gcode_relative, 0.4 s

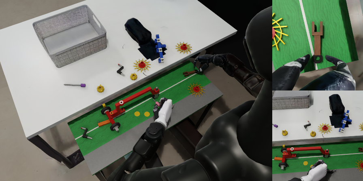R 515 -350 -98, 6 31 -95, 99 -16 1, 32, tips 1 86 168, -1 136 184, -14 93 121, -32 100 124, -51 106 119. L 379 13 -17, 89 1 -46, 1 -100 0, 13, tips -3 104 161, -4 143 167, 12 111 112, 28 109 113, 48 110 110. Camera -14 345 882, 48 -26 -84, -47 -88 0

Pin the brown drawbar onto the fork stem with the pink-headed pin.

T1 G91 G1 X0.0 Y0.0 Z0.0 A0.0 B0.0 C0.0 S37.3
T2 G91 G1 X0.3 Y-13.0 Z-2.1 A-0.4 B-0.3 C-1.2 S0.0
